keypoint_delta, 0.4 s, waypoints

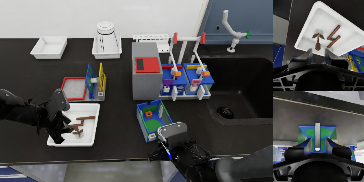R 111 544 240, -23 68 70, -95 0 -31, 30. L -227 509 277, 44 86 25, -52 2 86, 31. Camera 604, 2 75 66, 100 -3 0

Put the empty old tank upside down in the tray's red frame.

R500501502499500499507500503 L500500500498500504502500496
